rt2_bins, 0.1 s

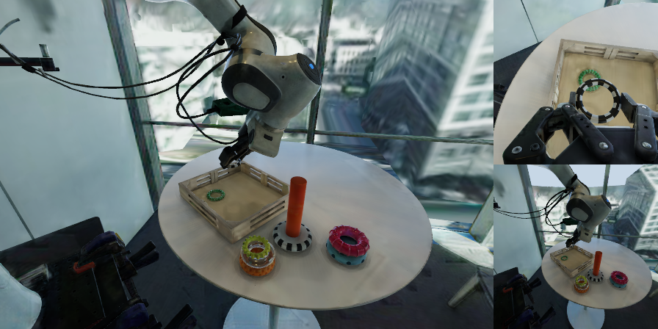R 549 58 181, -9 64 -76, 99 16 2, 61. Camera 207 -444 489, 55 69 -47, 78 -62 0

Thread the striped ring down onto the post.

0 133 111 136 128 127 118 152
